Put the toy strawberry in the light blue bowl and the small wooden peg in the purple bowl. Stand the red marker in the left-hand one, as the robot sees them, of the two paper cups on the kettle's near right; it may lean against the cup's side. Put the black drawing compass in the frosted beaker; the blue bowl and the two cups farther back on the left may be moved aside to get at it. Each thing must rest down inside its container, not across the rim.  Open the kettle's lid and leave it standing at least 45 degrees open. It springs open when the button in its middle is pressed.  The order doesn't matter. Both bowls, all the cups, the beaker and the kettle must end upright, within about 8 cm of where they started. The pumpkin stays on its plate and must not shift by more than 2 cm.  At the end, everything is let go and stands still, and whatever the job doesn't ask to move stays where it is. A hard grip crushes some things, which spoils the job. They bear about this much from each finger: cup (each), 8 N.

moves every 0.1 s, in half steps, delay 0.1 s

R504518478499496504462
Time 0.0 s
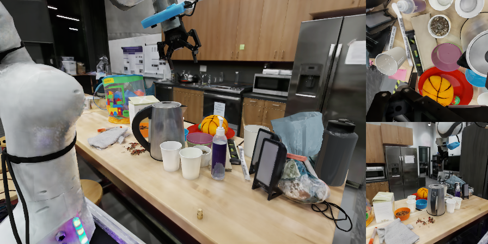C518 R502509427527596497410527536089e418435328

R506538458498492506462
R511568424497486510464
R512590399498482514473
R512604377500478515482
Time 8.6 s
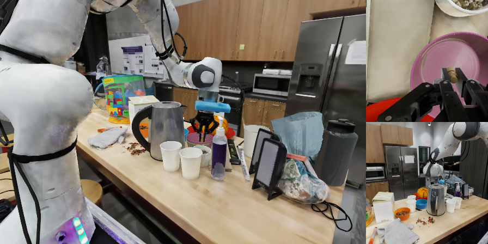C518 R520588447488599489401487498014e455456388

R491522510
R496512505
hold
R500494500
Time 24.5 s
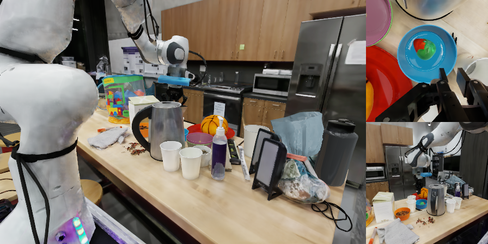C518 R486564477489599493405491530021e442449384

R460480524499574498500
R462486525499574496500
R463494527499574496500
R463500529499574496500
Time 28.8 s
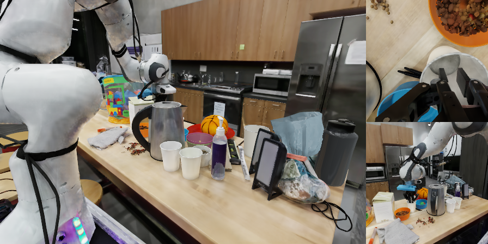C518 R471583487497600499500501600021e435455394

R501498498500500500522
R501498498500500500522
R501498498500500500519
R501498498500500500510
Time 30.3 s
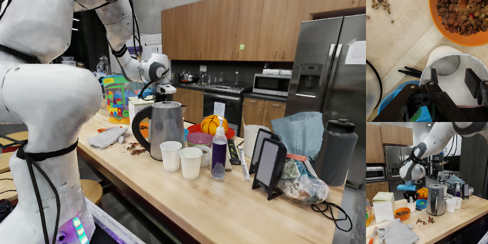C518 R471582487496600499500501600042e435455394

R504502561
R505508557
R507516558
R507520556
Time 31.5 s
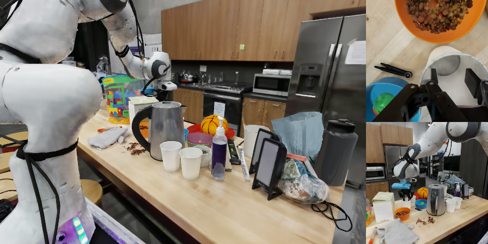C518 R472580499497600500498500600042e435461399

R505518528
R504520524
R502518521
R501518519
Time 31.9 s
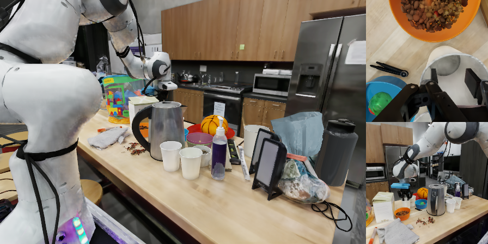C518 R472581501497600500499500600042e435463401

R501516517
R501512513
R500506506
hold
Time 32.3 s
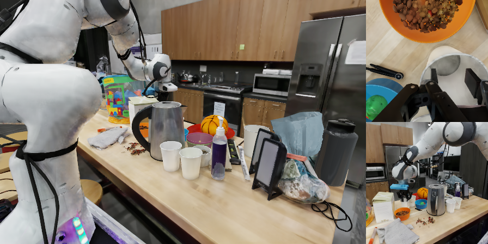C518 R472583503496600499500501600042e436464402

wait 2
R499498496
R499498496
R499498496
R499498496
R499498496
R499498496
R499498496
R499498496
R499498496
R499498496
R499498496
R499498496
R499498496
R499498496
hold
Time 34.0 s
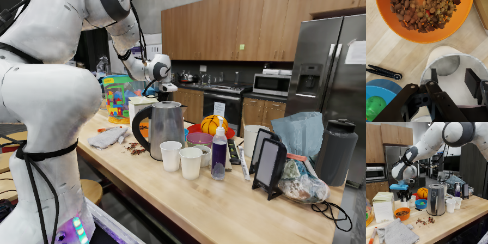C518 R472583503496600499501501600042e436465403

hold
hold
hold
hold
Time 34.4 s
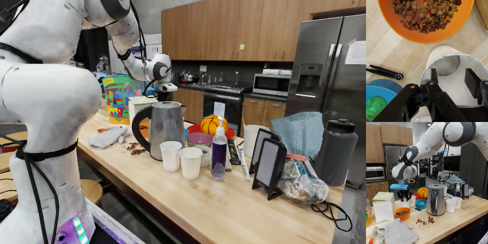C518 R472582502496600499501501600042e436464402

hold
hold
R501474502502500501482
R501448502502500501482
R499416489495492495485
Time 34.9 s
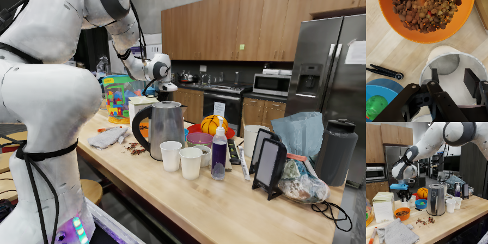C518 R472581503496600500500500600031e436463401

R499394473488486490494
R494404446478474481477
R491420427472466475476
R490464404468460472478
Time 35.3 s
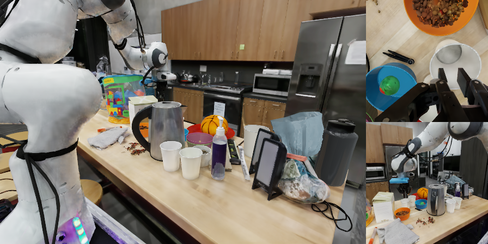C518 R472566497504600491489509599013e434457396

R488500387467456470487
R493534384467452470500
R498554387469448470500
R504564405470448475500
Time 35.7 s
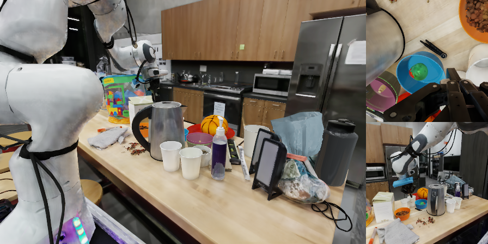C518 R470568480525594477471530591000e429453391

R508568426472450475500
R514564444472454480500
R518562459474460482500
R524562474477466485500
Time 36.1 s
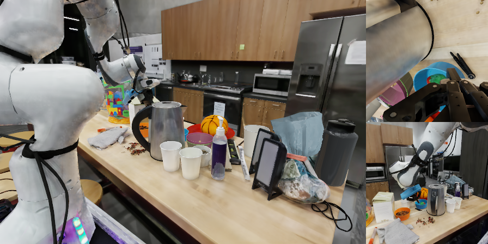C518 R470578467542586469457548576000e425452391

R528562483481470486500
R529556492486478490500
R530548498491484493500
R524530509497490497500
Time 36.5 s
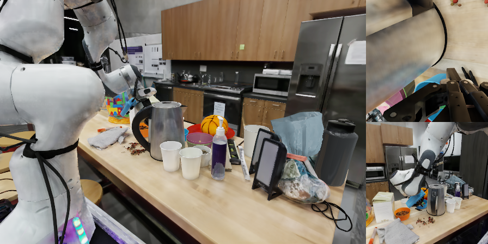C518 R473586462550580466452558566000e423455394

R518516516498492499500
R514506518500494500500
R511504520502494501500
R511504522
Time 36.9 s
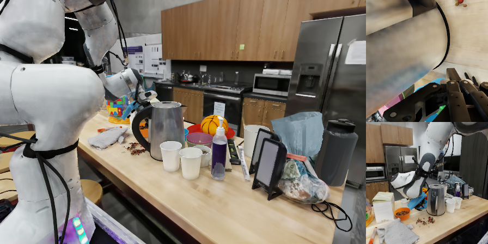C518 R473587461550580466452558565000e423456395

R511504520
R510504517
R505504512
R501504511
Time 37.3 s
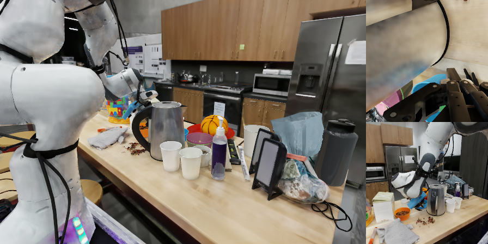C518 R475587463551580468450558565000e423456395

R500504508
R500502506
hold
hold
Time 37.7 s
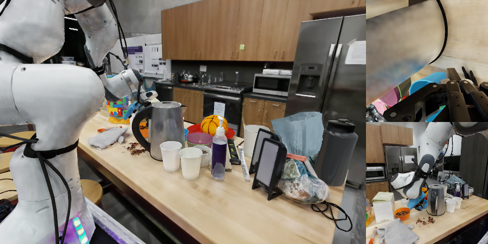C518 R475588464552580469450558564000e422457396

hold
hold
R497500497
R497500497
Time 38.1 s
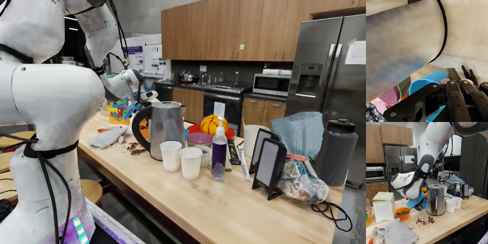C518 R475588464552580469450558564000e422457396

hold
R505518495
R515538492501500502500
R515548492
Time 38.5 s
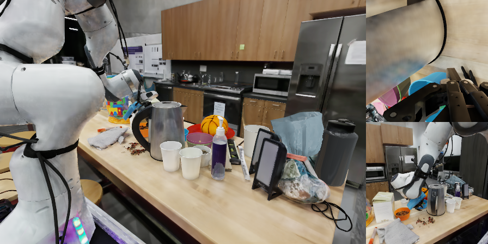C518 R475589464551580468450558564000e422458397

R515554492
R508542492
R504530495
R501518498
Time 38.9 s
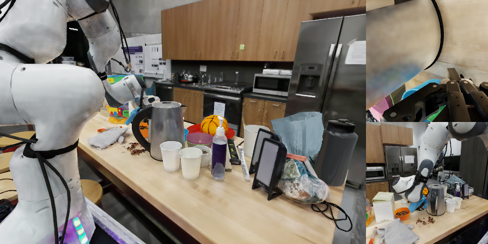C518 R477595463551580468449558564000e422460399

R500508500
R500504500
hold
hold
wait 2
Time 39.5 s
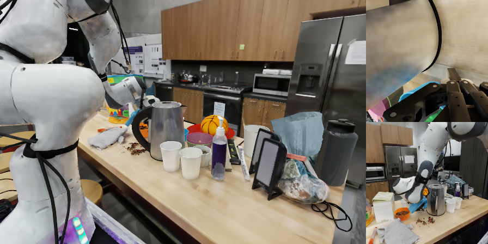C518 R477596463551580469449557564000e422461400

hold
R499504498
R497502497
R495502496
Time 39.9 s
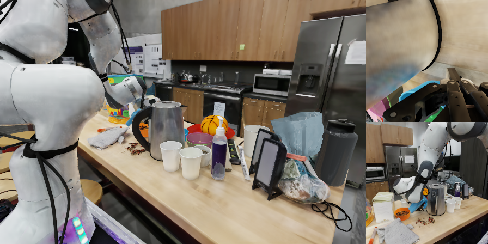C518 R477596463551580469449557564000e423461400

R495502496
R497502497
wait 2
R496500501507504506500
R493502504511506511500
R488502507518510518500
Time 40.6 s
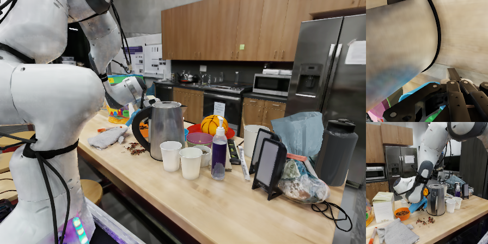C518 R477596464549582469449555566000e424460399

R485502508521512522500
R481502507522514525500
R479502509522514525500
R477502508522512525500
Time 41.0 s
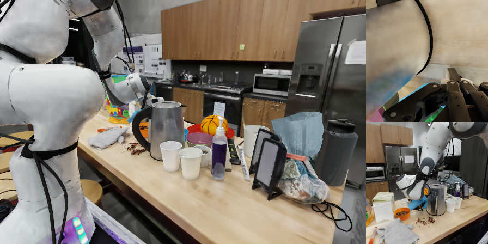C518 R476596466537590476451540578000e427458397

R474504509523512523500
R473504509521512522500
R471504506521514521500
R471504508519514520500
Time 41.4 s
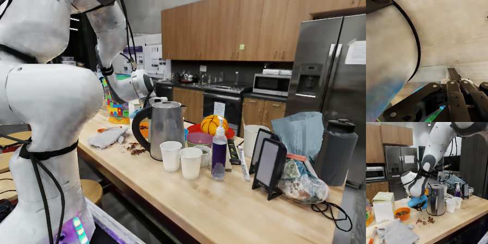C518 R474597468526595485456526586000e431455394

R469504508519516520500
R468504510518518518500
R468504512517518515500
R468504512511516513500
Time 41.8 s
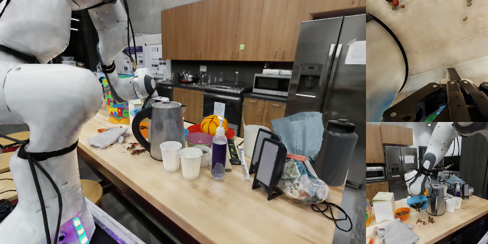C518 R471597471518598492463515592000e432454393

R468502512506516510500
R476502506502510507500
R482502503501506504500
R489502501
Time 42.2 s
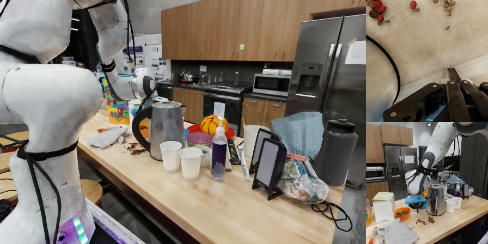C518 R467597472513599494468510594000e433454393

R494502500
R496502501
R496502501
R496502501
R496502501
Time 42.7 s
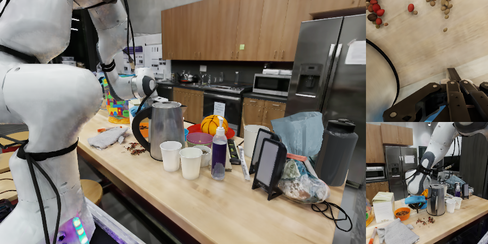C518 R467597472513599494469510594000e433454393

R496502499
hold
hold
hold
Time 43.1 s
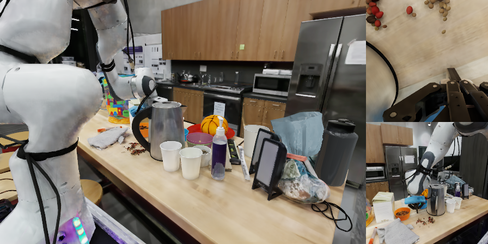C518 R467597472513599494469510595000e432454393

hold
R502480499502500492500
R504458499506500487500
R507440506514498473530
R509426511523498461530
R506424510526498459528
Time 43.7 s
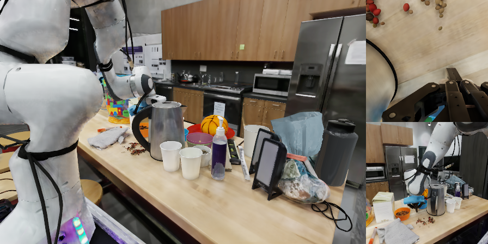C518 R468593475523597498470509595012e430453391

R501430504525498463519
R500442500521498471510
R504452501519498476500
R504466499512498487500
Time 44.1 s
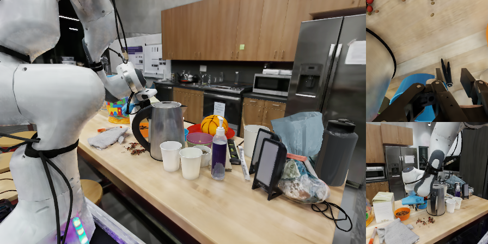C518 R467585476540592508471504596031e424450387

R505474497508496494500
R505478497505496497500
R507480498505496497500
R505480497505496497500
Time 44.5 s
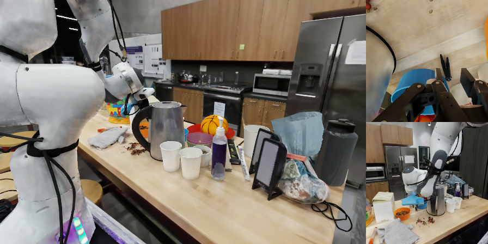C518 R468585476542590509471503596031e422449386

R503480497504496499500
R499482496
R499486496
R499492498
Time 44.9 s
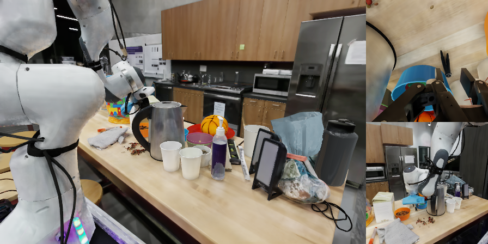C518 R468583476542590511470502595031e422448385

hold
hold
R501504502
R501504502
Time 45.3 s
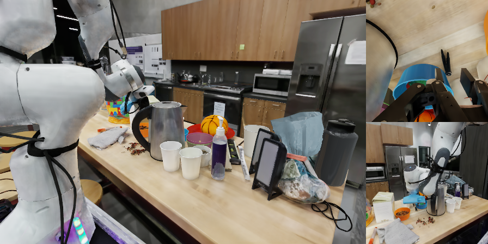C518 R468582475542590511470502595031e423447384

R501502502
R501502502
R501502502
R501502502
R501502502
R501502502
R501502502
R501502502
R501502502
R501502502
R501502502
R501502502
R501502504
R501500504
R501500504
R501500504
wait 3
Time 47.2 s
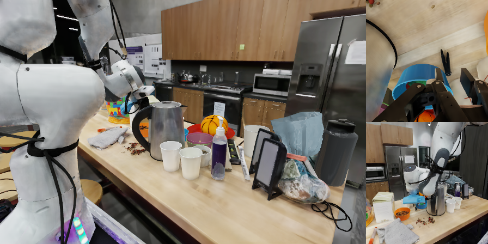C518 R468582476542590512470502595031e422448385

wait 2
R513530506498500499500
R528560512498498499500
R535572516
R537576517496498499500
R527562516
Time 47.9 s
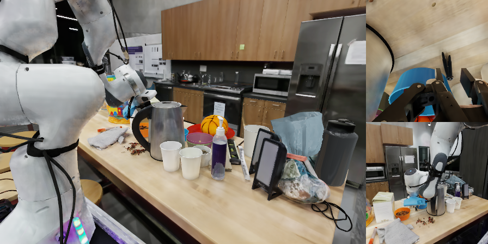C518 R472590477543590512470502595031e422452390

R518546516
R509528513
R506516508
R503508505
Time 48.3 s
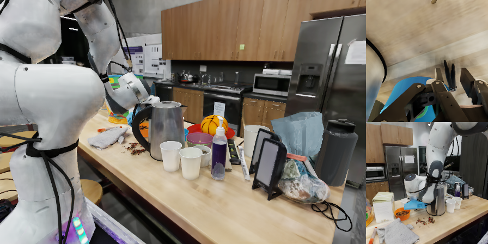C518 R474596478544589511470503595031e421457395

hold
hold
hold
hold
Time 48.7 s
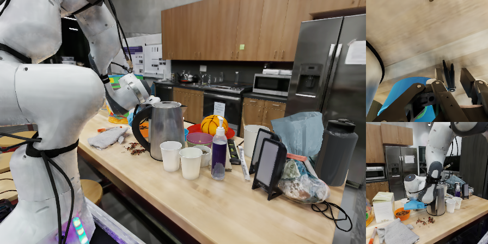C518 R475596479544589511469503595031e421457396

hold
hold
hold
hold
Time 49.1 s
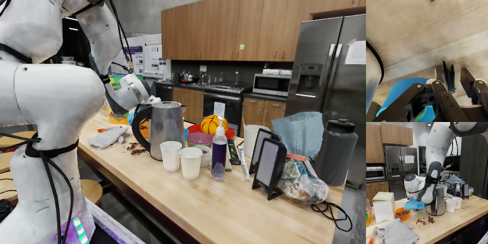C518 R475596479543590511469503595031e422457396

hold
hold
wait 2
R497498503500492500470
R496498507500484500470
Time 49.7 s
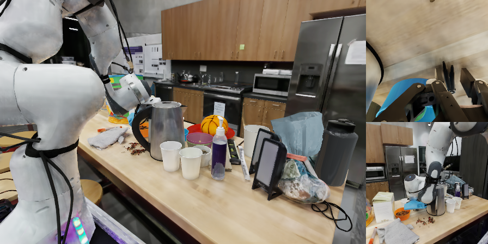C518 R474596479542590511468503595028e422457396

R496500505500486500473
R498502499500490500482
R499504496500494500486
R500504494498496499486
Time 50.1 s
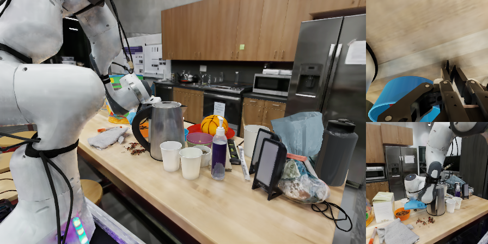C518 R474596481541590514463503593015e422457396

R500504492498496499486
R500504492
R500502492
R500502492
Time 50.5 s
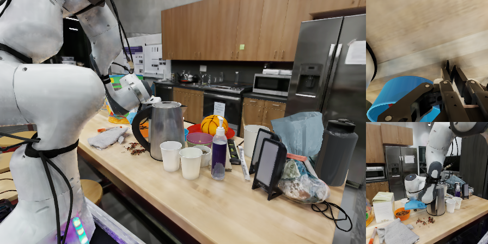C518 R474596481541590514461503592015e422457396

R500502492
R500502492
R500502492
R500502492
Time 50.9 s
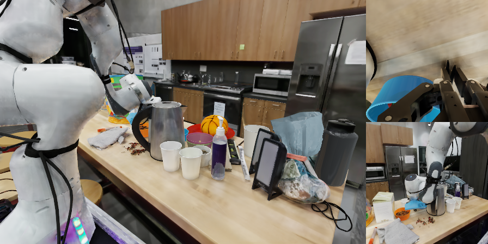C518 R474596481541590514461503592015e422457396

R500502494
R500502494
R499502496
R499502498
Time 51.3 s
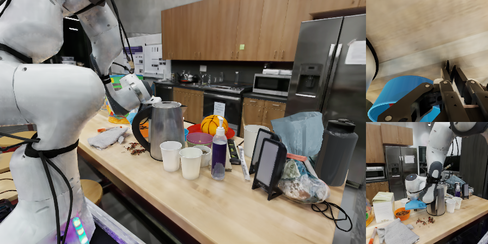C518 R474596480541590514461503592015e423456395

R499502498
hold
R482478499
R465452500
R454410500496498501490
R449370502494494500490
R495340488482480505490
R544328471470466512490
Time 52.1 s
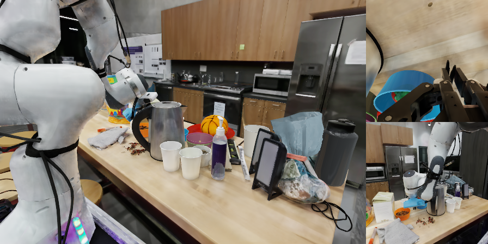C518 R469585480541590512459507591015e425451388

R590332455462456518490
R617342448460450524490
R627358448459444526490
R628374453459442528490
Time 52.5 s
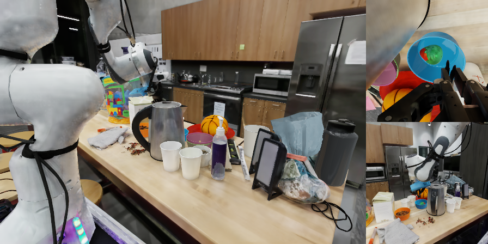C518 R489561469530595498436522574015e434442374

R631402456461440528490
R637422457465440530490
R645446458467442528490
R655460458469442529490
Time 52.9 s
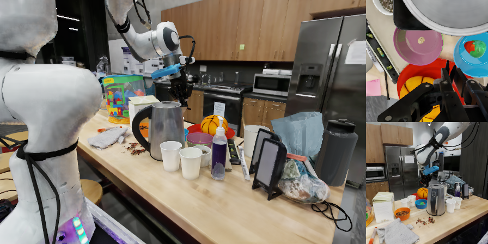C518 R507550458520597488417523551014e439441370

R662468462470442527490
R666470465472442525490
R669472467472440525490
R669472468472438525490
